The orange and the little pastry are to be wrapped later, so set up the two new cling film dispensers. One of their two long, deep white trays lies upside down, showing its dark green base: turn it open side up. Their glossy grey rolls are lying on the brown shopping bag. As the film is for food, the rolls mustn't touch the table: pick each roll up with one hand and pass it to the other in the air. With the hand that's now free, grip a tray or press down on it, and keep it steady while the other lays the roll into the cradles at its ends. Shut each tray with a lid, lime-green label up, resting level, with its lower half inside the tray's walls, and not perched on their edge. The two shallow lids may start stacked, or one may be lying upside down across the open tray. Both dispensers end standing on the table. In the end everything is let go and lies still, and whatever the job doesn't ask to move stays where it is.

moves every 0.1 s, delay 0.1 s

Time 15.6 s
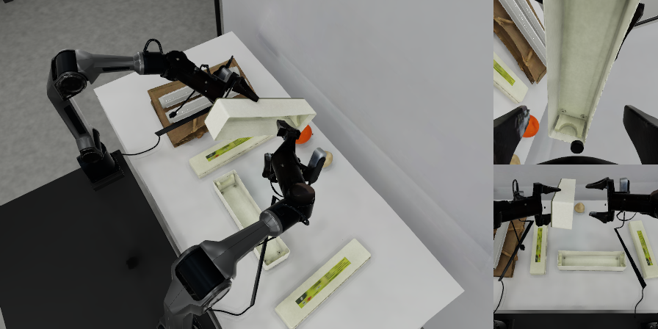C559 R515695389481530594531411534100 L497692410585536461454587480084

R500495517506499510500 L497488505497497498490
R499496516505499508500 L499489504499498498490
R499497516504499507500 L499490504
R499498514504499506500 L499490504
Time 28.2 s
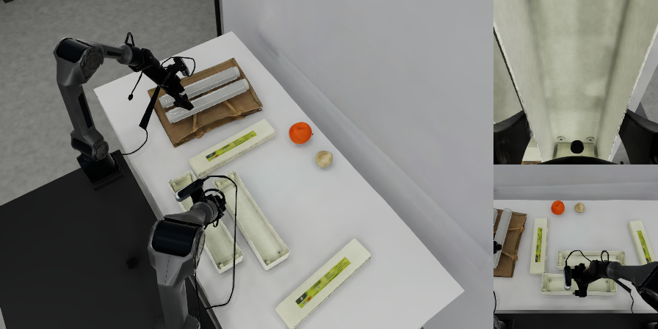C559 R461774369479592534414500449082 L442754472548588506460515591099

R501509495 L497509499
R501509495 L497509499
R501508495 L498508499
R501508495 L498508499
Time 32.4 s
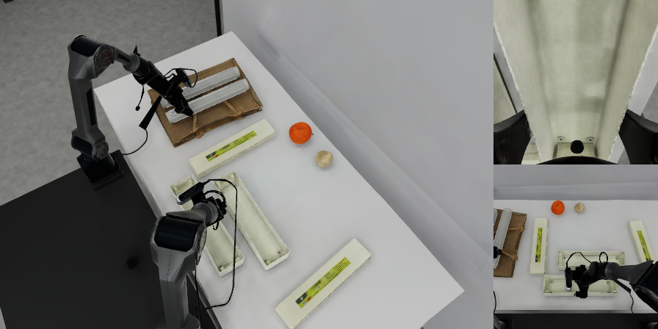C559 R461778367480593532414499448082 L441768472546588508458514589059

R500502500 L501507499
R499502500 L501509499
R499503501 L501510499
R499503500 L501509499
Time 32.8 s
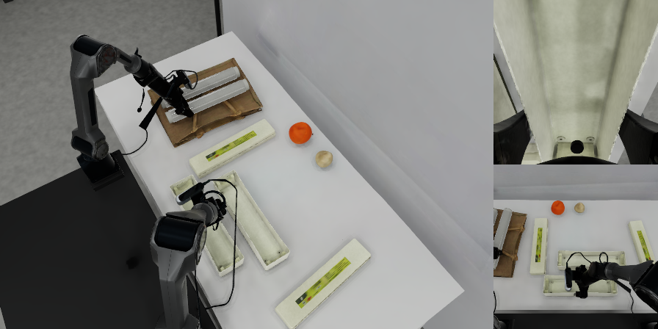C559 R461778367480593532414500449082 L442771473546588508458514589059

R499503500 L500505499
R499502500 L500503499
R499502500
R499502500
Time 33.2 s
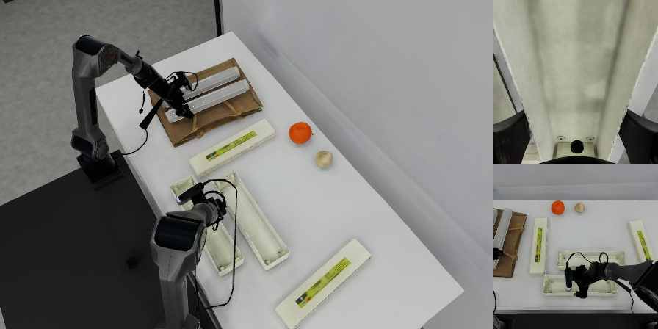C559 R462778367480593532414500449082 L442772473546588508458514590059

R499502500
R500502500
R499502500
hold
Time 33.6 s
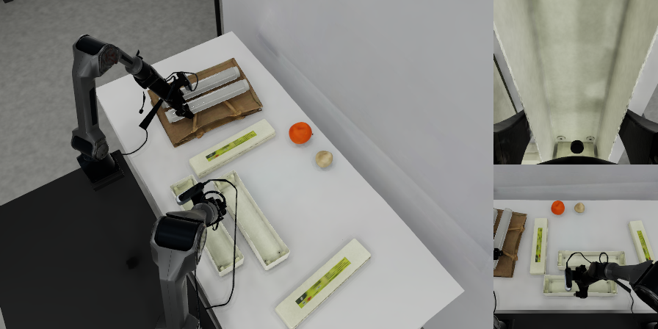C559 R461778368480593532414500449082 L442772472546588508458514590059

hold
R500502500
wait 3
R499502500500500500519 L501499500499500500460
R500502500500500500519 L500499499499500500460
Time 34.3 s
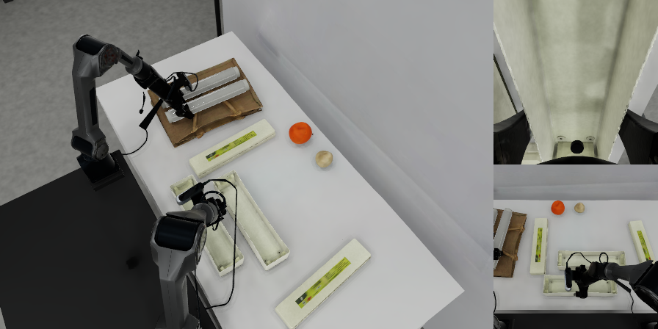C559 R461778368480592533414500449083 L442773472546588508458514590052

R500502499500500500516 L501499500499500500460
L501499500500500500460
R500497501 L501499500500500500460
R500498500 L501499500500500500460
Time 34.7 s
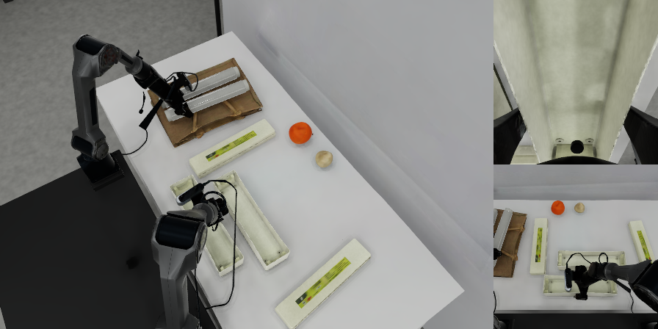C559 R461779367480593532414499448099 L442773472546588508458514590042

R501498500
R501493500 L501488500
R501488500 L501477500
R501482500 L501465494501502501490
R501476502 L503455488503505500490
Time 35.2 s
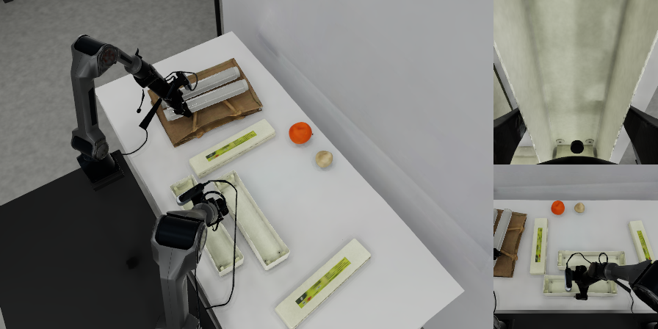C559 R462779367481593532414499449099 L441770472545589507457515589042

R499476502 L504456486503506500490
R498474502 L502468475504509500490
R498472501 L500478465504512501490
R499469501 L499484457505514501490
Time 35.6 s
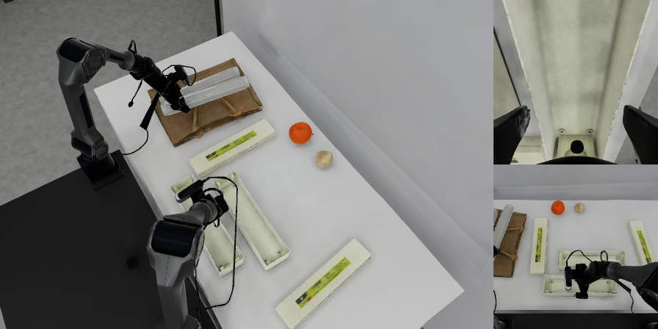C559 R462773367481593532414500449099 L441760466544589507463512592042

R499475501 L501487469505512500490
R501476502502497500500 L500486470505511500490
R504476503502495499500 L500483469506511499490
R506473505503494498500 L499481463506513499490
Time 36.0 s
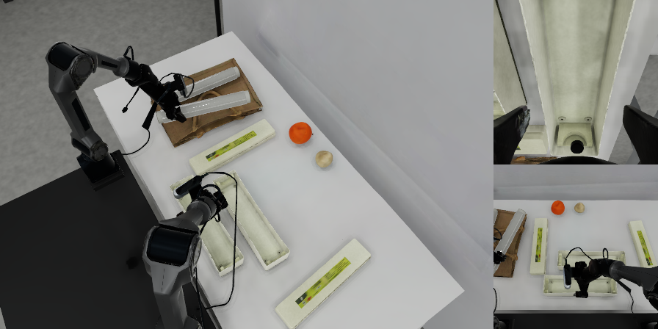C559 R461767368480593532415500448099 L439757454544590503475509596042

R506478504503495498500 L500485473505510499490
R508480503503495497500 L499484473506509499490
R509480504503494497500 L498483469507510499490
R511478505503493496500 L498480463509511498490
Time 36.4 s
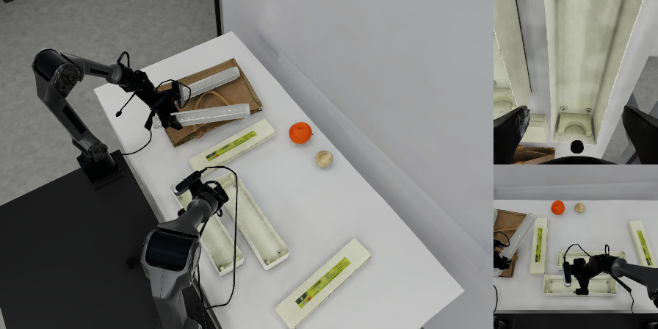C559 R463763369480592533418502443099 L438753443544590502487504599042

R509481504503494497500 L499485474507508498490
R509480503503494497500 L498497475504508499490
R510478504503493497500 L498507474502509500490
R512474505504492496500 L497513468501511500490
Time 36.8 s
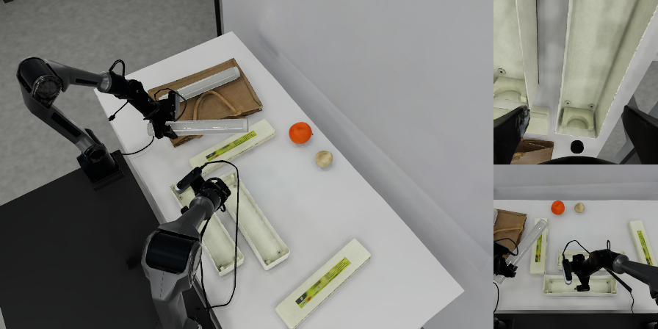C559 R465759371480592533422506437099 L436752431543590500498501600042

R510478504503494496500 L500508477501508499490
R510478503503494496500 L500508477502509499490
R510477503503493496500 L499510474502511501490
R512474504503492495500 L497513469501513502490
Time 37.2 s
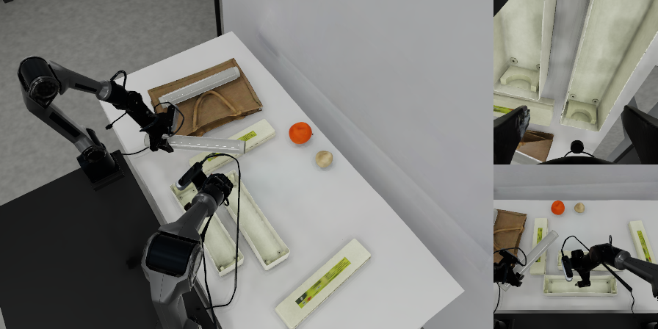C559 R467754373480592534427510432099 L433757421540591494510502599042

R514470505504491494500 L499508464502517503490
R516467506504490493500 L502503461504519504490
R517465506504489493500 L508492465507519502490
R518464506504488492500 L512485471510517500490
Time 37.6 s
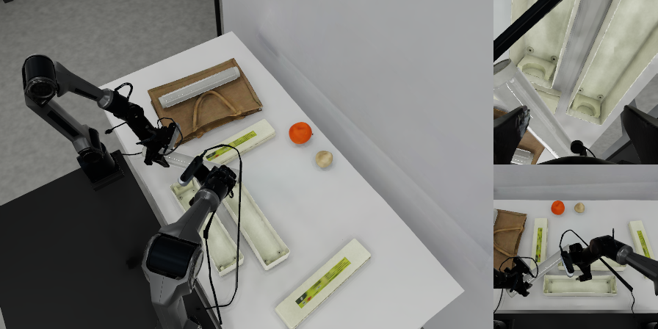C559 R471747376482592535435516425099 L431760408533594488530502595042

R517466504504488492500 L521474479512513495490
R516467504504488492500 L526467483513511492490
R511482505503490493500 L528464488513507489490
R507496507502492495500 L528463490512505488490
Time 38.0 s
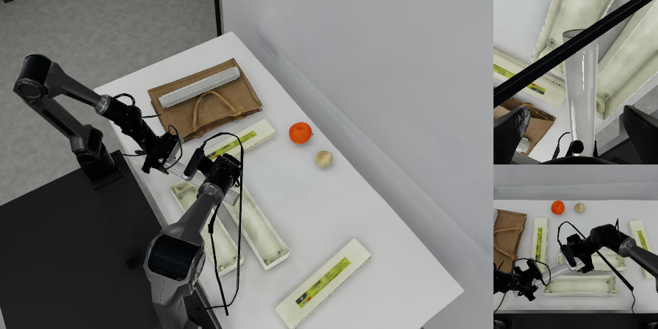C559 R475738379483592537447523418099 L434755401531595495546490588042

R504502505501496497500 L523471494508502489490
R502510506 L521474496505501489490
R501512508 L519477496503500490490
R500512508 L518477495502500490490
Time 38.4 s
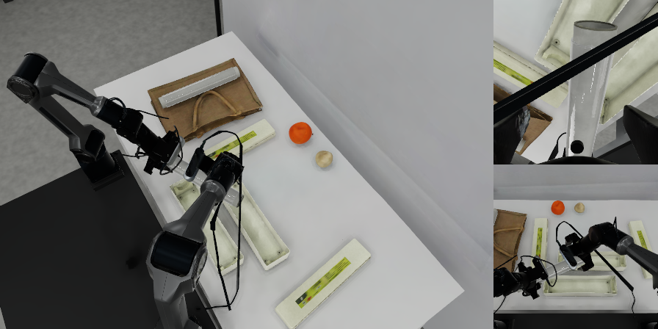C559 R476740381484592536452525416099 L438749399537593503548478585042

R499511507 L515481496501500492490
R498509505 L513484497500500493490
R498508504 L511487497500500494490
R499507503 L511487497499500494490
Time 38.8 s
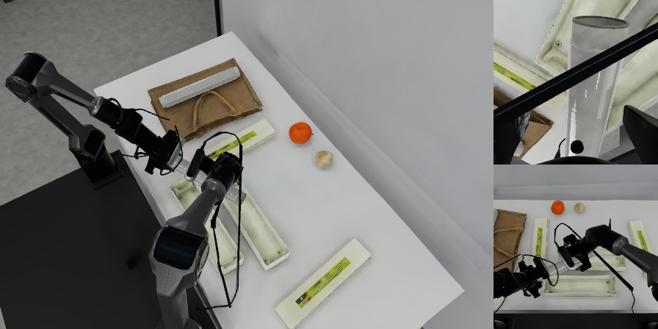C559 R476744383484592536453525416099 L440747399540592505547475585042

R499506503 L511487497499500494490
R499506503 L511487498499501494490
R499506503 L511488498499501495490
R499503502 L511488498499501495490
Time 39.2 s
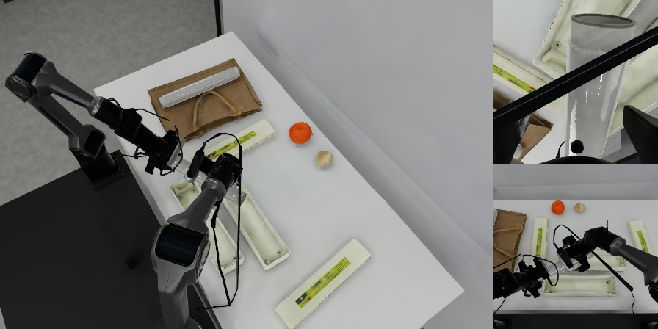C559 R476747384484592536453525416099 L440747399540591505548475584042

L511488497499500494490
L511488497499500494490
L511488498499499495490
L511488498499500495490
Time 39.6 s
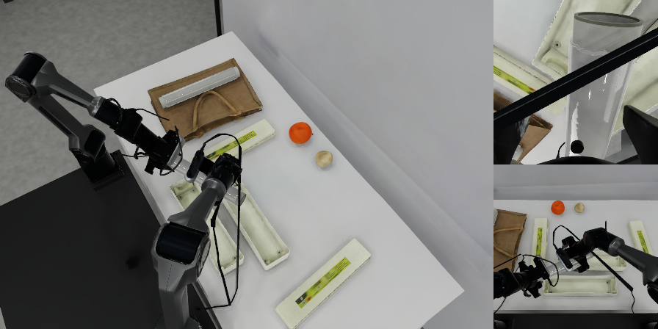C559 R476748384484592536453525416099 L440747399540591505548475584042

L511488498499500495490
L511488498499500494490
L511488498499500494490
R500498500 L511488498499500494490
R500498500 L511488498499500494490
R500498500 L511488498499500495490
R500498501 L511488498499500495490
R500497501 L511488498499500494490
R500497501 L511488498499500494490
R500498501 L511489498499500494490
R497498500501500502500 L511489498499500494490
R494498501502499504500 L511488498499500494490
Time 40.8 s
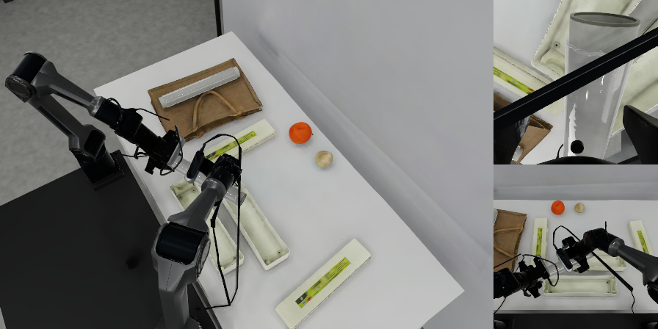C559 R475748384484592537452525416099 L440747399540592505548475584042

R493498500502499504500 L511489497499500494490
R493500501502499504500 L511489497499500495490
R494502502502499503500 L510489497499500495490
R495503503502500503500 L510489497499500494490
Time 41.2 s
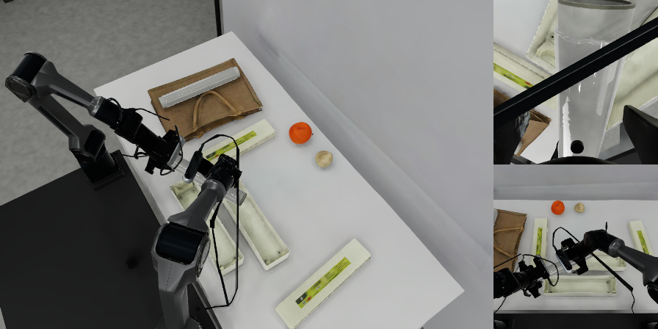C559 R473749385480590538452524416099 L440747399540591505547475584042

R498503502 L511489497499500494490
R499503501 L511489497499500495490
R500503500 L510489497499501495490
R501503500 L510489497499501495490
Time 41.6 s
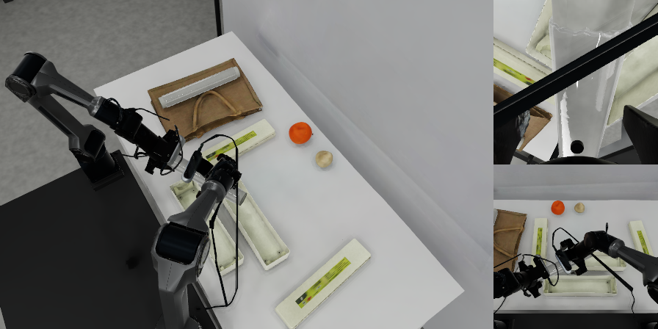C559 R471749385478589540451525417099 L440747399540591505547474584042

R501503499 L510489497499501495490
R501503499 L510489497499500495490
R501503499 L511489497499500495490
R501502500 L510489497499500495490
R501502500 L510489497499500495490
R501502500 L510489497499500495490
R501502500 L510489497498500495490
R501502500 L510489497498500495490
R501502500 L509490498499500495490
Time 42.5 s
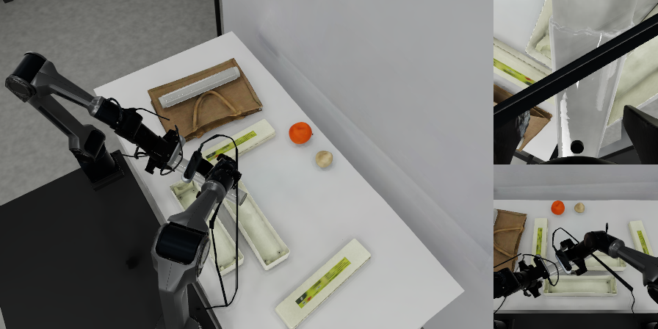C559 R471749385478589540451525416099 L440747399541591505548474584042

L509490498499500495490
L509491498499500495490
L508491498499500495490
L509491498499500495490
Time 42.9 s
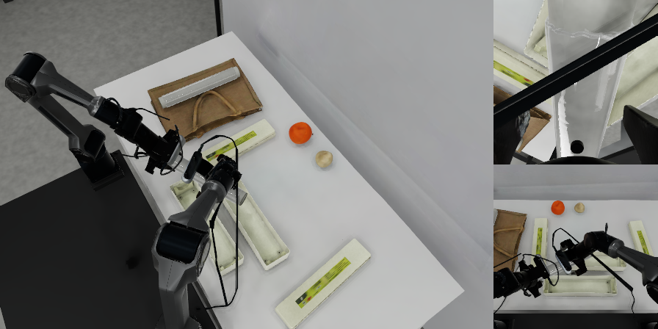C559 R471749385478589539451525416099 L440746399541591505547474584042

L509491498499500495490
L508491498499500496490
L508491498499500496490
L508491498499500496490
L508491498499501496490
L508492498499501496490
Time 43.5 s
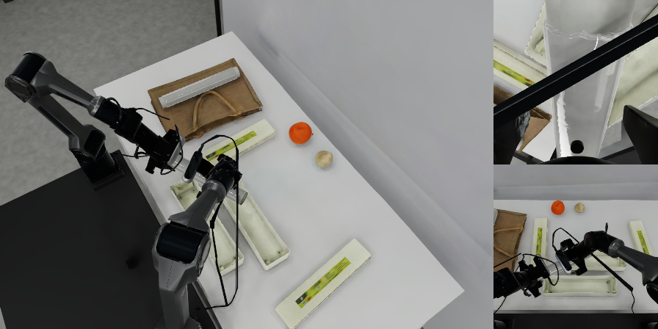C559 R472749385478589539451525416099 L441746399541591505547474584042

L507493498499501496490
L506494498499500497490
L506494498499500497490
L506494499499500497490
L505494499499500497490
L505495499499500497490
L505495498499500497490
L505495499499500497490
L505495499499500497490
L505495499499500497490
L505495498499500497490
R502496499499500498500 L505495499499500497490
R505491498 L505495499
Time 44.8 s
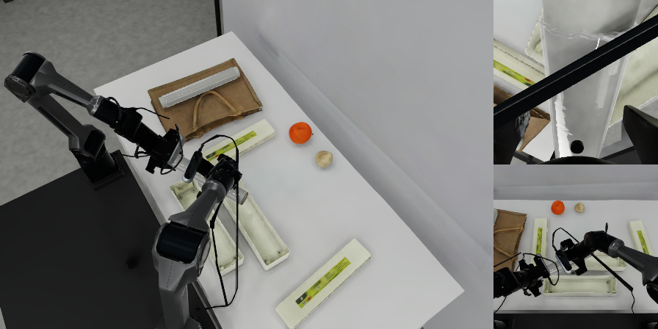C559 R472749385478589540451525416099 L441745399542591505548473584042

R504492498 L505496499
R502494498 L505496498
R500495498 L505496498
R500495499 L505496498
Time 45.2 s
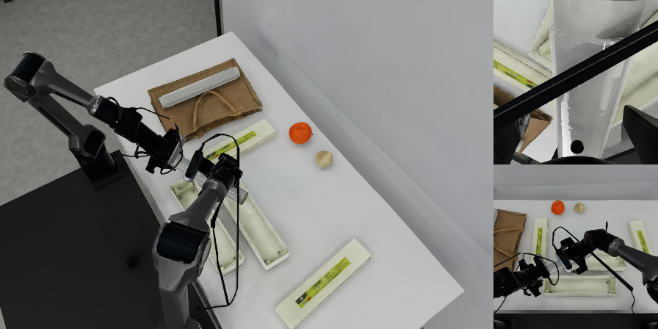C559 R473748385479590539452525416099 L441745398542590505548473584042

R500495499 L505496499
R500496499 L505496499
R500496499 L505496499
R500496499 L505496498
R500496499 L505496498
R500496499 L505496498
R500496499 L505496499
R500496499 L505496499
R500496499 L505496499
R500497499 L505496498
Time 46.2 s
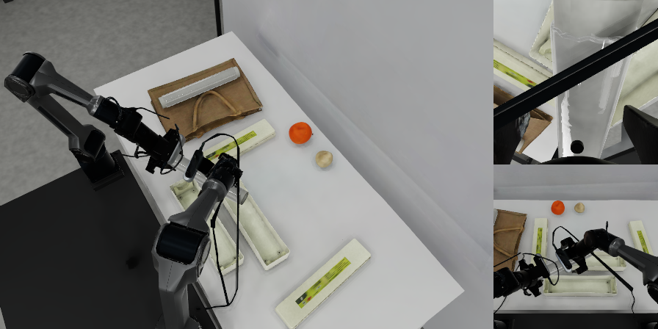C559 R473748385479590539452525416099 L441745398542590505548473584042

L505496498
L504496499
L504496499
L504496499
L504497499
L503497499
L503497499
L503497499
L503497499
L503497499
L503497499
L503497500
L503497499
L503498499
L502498499
L502498500
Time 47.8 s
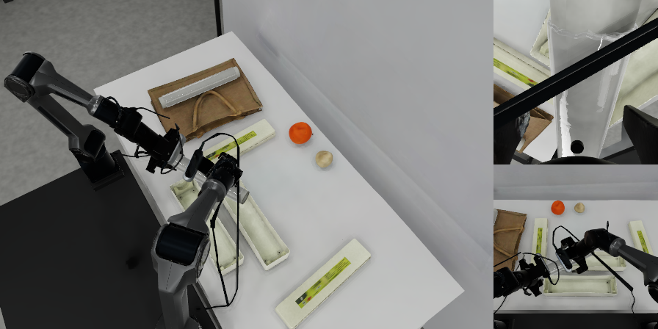C559 R473747385480590539452525416099 L442745398543590504547473584042

L502498500
L502498499
R500501500500500499460 L502498499
R500501500500500499460 L502498499
R500501500500500499460 L502498500
R499500500500500500460 L502498499
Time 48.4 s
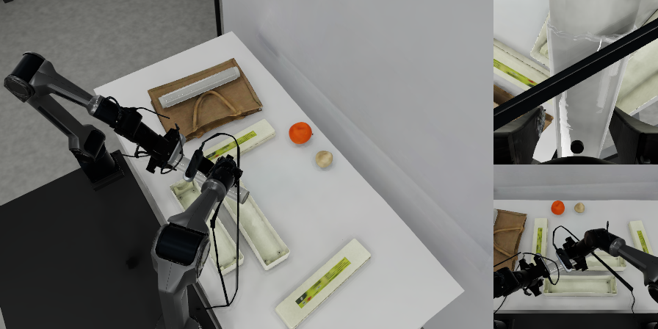C559 R473747385480590539452525416060 L442745398543590504547473584042

R499500501500500500460 L502498499
R499500502501500500460 L502498498
R499500502501500500460 L502499498
R499500502501500499460 L502499499
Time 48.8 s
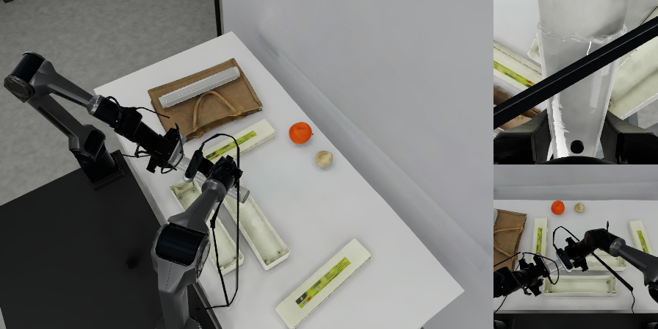C559 R473747384480590538452524416042 L442745399543590505547473584042

R499500502501500499460 L502499498
R500499503 L501499499
R501498504501500500490 L500500499500500500490
R501498504
R500498504
R501498504
R501498504
R501498504
R501498504
R501498504
R500498504
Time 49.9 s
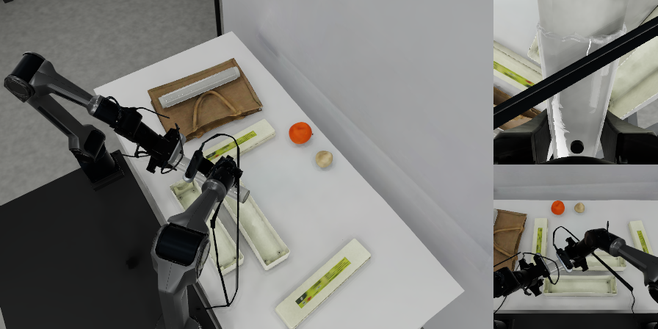C559 R473747384480590538452524416042 L442745398544590504547473584042

R500498504
R500499504
R500499504
R500499504
R500499504
R500499504 L500500500500501500529
R500499504 L499500500500501500529
R500499503 L500500500500501500525
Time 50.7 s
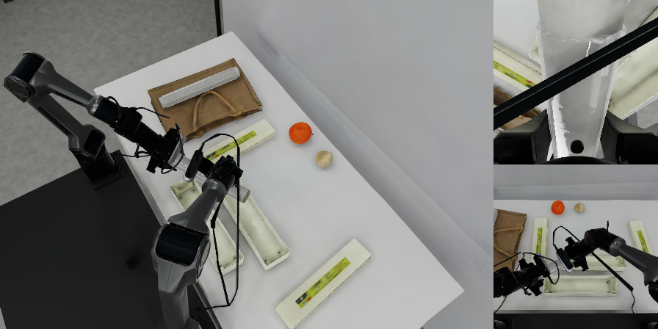C559 R473747385480590538452524416042 L442744398544590504546473585055

L498502501500500501506
L497503501
L497503502
L496503502
R499500500 L491492501
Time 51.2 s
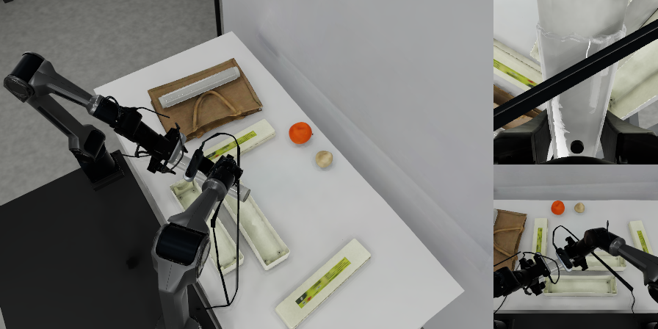C559 R473747385480590538452525416042 L443744398545589504546473585070

R498501499 L485481501
R503507494498501500490 L478472500500498503500
R508512489496501498490 L473470500500496505500
R516519482493503497490 L478488498497489507500
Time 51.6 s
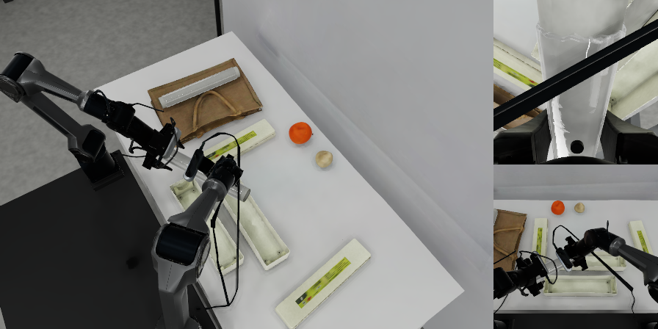C559 R474747385480590538452525416042 L441736397548588503545473585070

R525525476492504496490 L484507497495482509500
R531526471490506495490 L490521495494479509500
R532525468490507495490 L493526495495479509500
R526519473492505496490 L494523498497484507500
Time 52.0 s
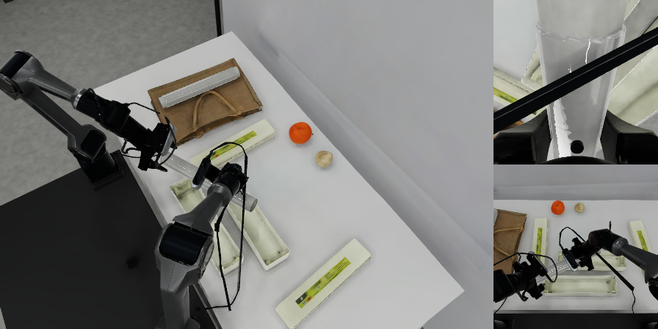C559 R481754378485594532449521417042 L438734394543590504530481593070

R526511471494507498490 L494524498497485507500
R528505469494509499490 L494526497497484507500
R525501472495508499490 L493524498498486507500
R521490471497510500490 L492526497498484507500
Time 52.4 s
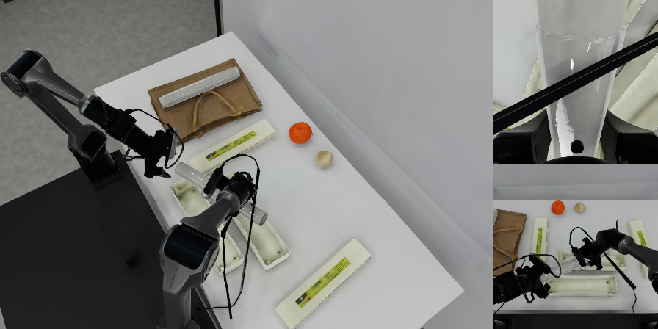C559 R489758370490596527442516420042 L438739392538592506513488598070

R516482469498513502490 L492528496497482507500
R499489467496515503490 L491532494496479508500
R482500468493516505490 L490534493496478508500
R470506469492516506490 L489535492497478508500
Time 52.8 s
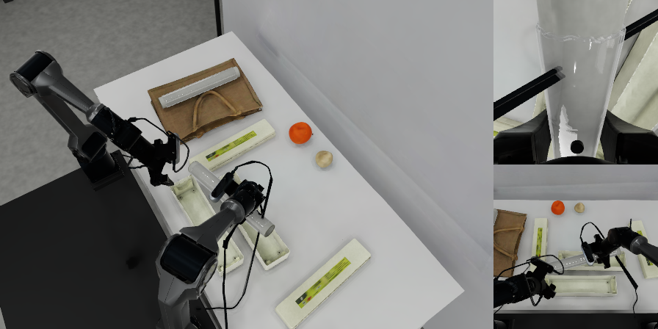C559 R494754362493596527430514430042 L439746388533594508493494600070

R466505471492515506490 L489535493497477507500
R466500475495514505490 L492532495498478506500
R469496479496513504490 L494527498498480506500
R476496484498509503490 L494521501499485505500
